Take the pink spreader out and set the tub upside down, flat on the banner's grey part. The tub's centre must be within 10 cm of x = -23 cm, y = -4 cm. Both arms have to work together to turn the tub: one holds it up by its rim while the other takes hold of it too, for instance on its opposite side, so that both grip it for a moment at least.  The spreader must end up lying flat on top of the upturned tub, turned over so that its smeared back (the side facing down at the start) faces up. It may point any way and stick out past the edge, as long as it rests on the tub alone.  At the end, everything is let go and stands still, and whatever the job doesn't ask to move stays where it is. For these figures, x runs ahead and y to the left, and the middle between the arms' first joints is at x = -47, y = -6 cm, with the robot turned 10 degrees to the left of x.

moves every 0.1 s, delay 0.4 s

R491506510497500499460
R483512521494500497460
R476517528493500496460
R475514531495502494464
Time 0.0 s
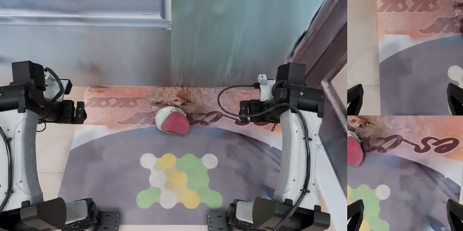C555 R568641350498589546600501502098 L417640347501590545600499500098

R476506530499503494476
R476504530501504493493
R475506530502504493500
R473507529502503493500
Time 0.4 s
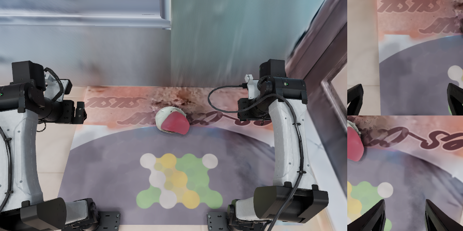C555 R561648355498594535600500506039 L417640347501590545600499500098

R472508528502503493500
R471508527503503493500
R470509527504503494500
R469509526505503494500
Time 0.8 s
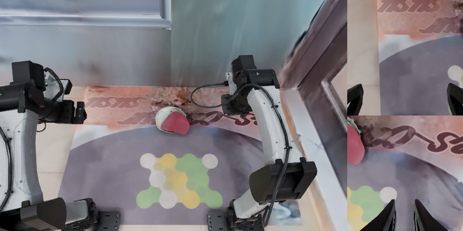C555 R553654362503595530600494507023 L417640347501590545600499500098

R468510525505502494500
R467510524505502494500
R467510522506502493500
R466511522506502494500
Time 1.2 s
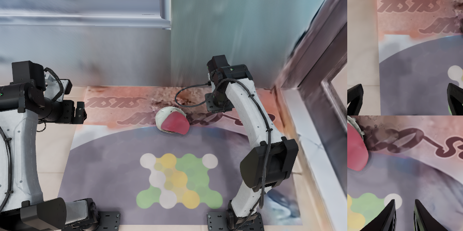C555 R543661369510596525599487509023 L417640347501590545600499500098

R465511521507501494500
R464512520507501494500
R464513519507501494500
R463513518508501495500
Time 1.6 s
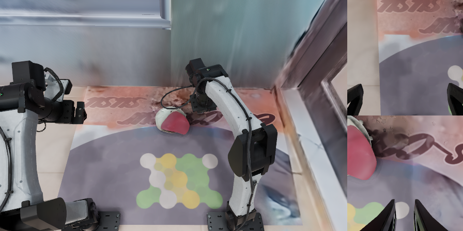C555 R531669375518595524597479512023 L417640347501590545600499500098

R464513516508501495500
R463513515509500495500
R462513515509500495500
R462515513509500495500
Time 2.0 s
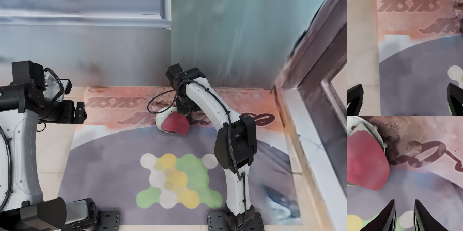C555 R521676379524594525595472514023 L417640347501590545600499500098

R462516511509500495500
R463516509509500495500
R462516507509499495500
R463516506510499495500
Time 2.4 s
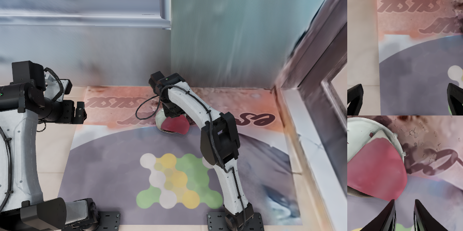C555 R508685382530591528592465516023 L417640347501590545600499500098

R466515504509499496500
R476509504508500497500
R480506504508500498500
R482503504508500498500
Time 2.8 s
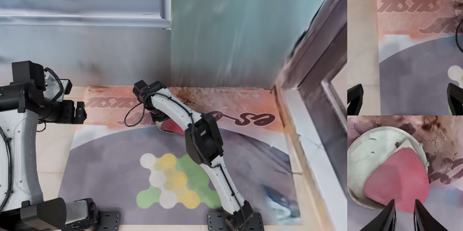C555 R497692383534588533590459517023 L417640347501590545600499500098

R482504504508500498500
R483505502507500498500
R485504502506500499500
R487501503506500499500
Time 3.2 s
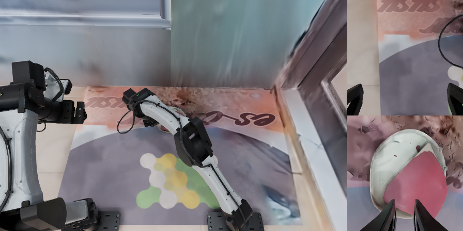C555 R488699383537585537587454518023 L417641347501590545600499500098

R488499504506500500500
R489500503506500500500
R489501502505500500500
R489501502505500499500
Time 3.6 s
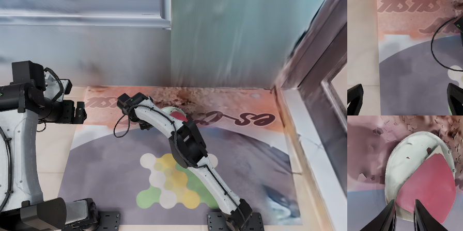C555 R484702382539583540586452518023 L417641347501590545600499500098

R490500503505500500500
R492498504505500500500
R494496504505501500500
R495496504504501500500
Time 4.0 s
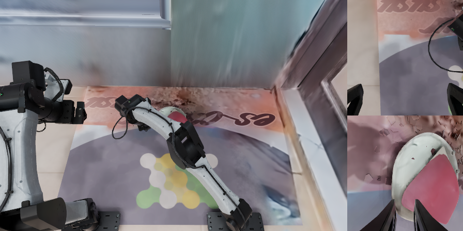C555 R482703382539582542585451518023 L417641347501590545600499500098

R495496504504501501500
R494496504504500501500
R496497502503500501500
R497498502
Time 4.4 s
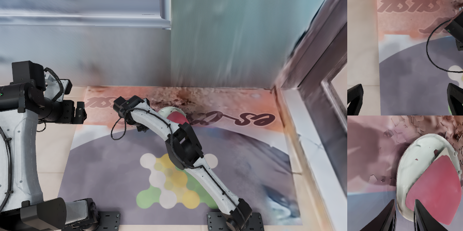C555 R481704382540582542585450517023 L417641347501590545600499500098

R498499501
R499499502
hold
hold
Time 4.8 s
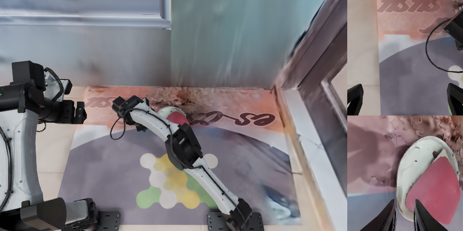C555 R480703382540581544585449516023 L417641347501590545600499500098

hold
R499508502500499500500
R499513503
R502518501499498498500
R506519498497498496500
R509516498497498495500
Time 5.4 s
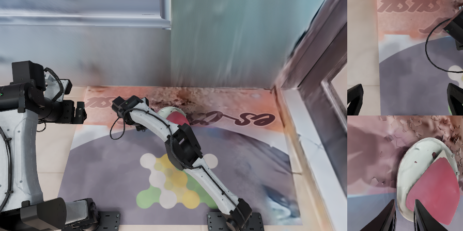C555 R480703383539580545585450515023 L417641347501590545600499500098

R509512500497498496500
R510512501497498496500
R511511502497498496500
R511511502497498496500
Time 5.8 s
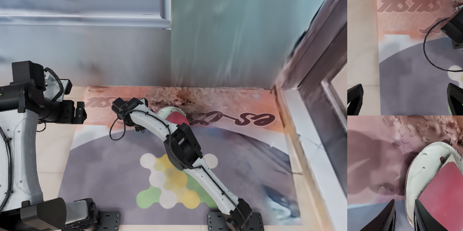C555 R478706385537580547586452514023 L417641347501590545600499500098

R511509501497499496500
R511506501497499496500
R510505500497499497500
R510506500497499497500
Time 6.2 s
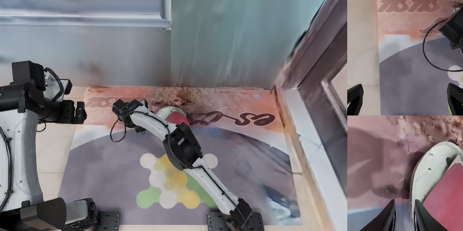C555 R478709385537580547586452515023 L417641347501590545600499500098

R511505500497499497500
R510505500497499497500
R507501500497500498500
R505499500
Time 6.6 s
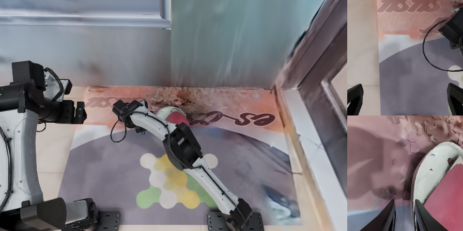C555 R478710385537580548586451516023 L417641347501590545600499500098

R503499500
hold
hold
hold
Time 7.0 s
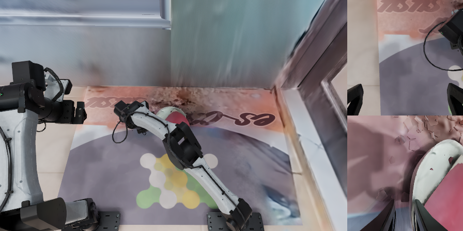C555 R480711385539580547585449517023 L417641347501590544600499500098

hold
R498499500
R498499500
R498499501
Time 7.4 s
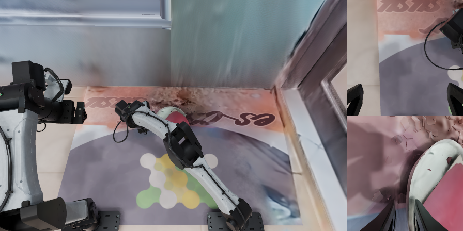C555 R480711385539580546584449517023 L417641347501590544600499500098

R499499502
R499499501
hold
hold
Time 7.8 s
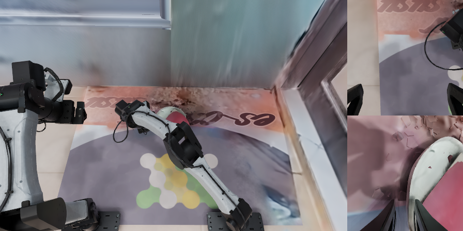C555 R480711385539580545584449518023 L417641347501590544600499500098

hold
R501499501501500500477
R501499501501500500477
R500500499500500500494
hold
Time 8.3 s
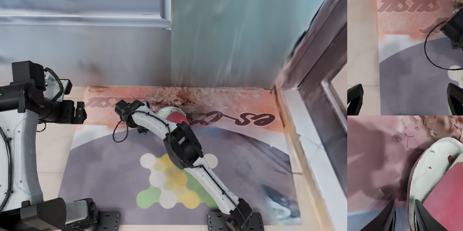C555 R480711385538581545585450518023 L417641347501590544600499500098

hold
hold
hold
hold
